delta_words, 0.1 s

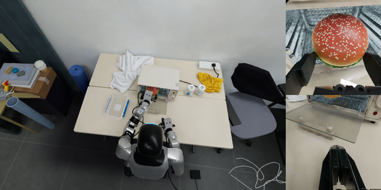R 159 1084 387, -29 36 89, 95 0 31, 0. L 77 1035 572, 34 32 88, 93 -1 -36, 77. Camera 1131, 1 88 47, 100 -2 0

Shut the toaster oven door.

R left 1 near 1 tipaway 0 L right 20 down 9 away 34 tipaway 1 cw 1 close 6
